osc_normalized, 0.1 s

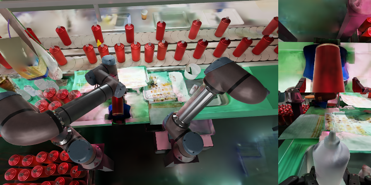R 392 -525 52, -6 78 -62, 100 7 0, 53. L 346 127 157, -25 0 -97, -1 100 0, 88. Camera -171 -8 1072, 52 -2 -86, -6 -100 -1

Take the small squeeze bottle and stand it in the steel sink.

[0.000, -0.001, -0.033, 0.000, 0.000, 0.000, 0.70, 0.000, 0.000, 0.000, 0.000, 0.000, 0.000, -1.00]
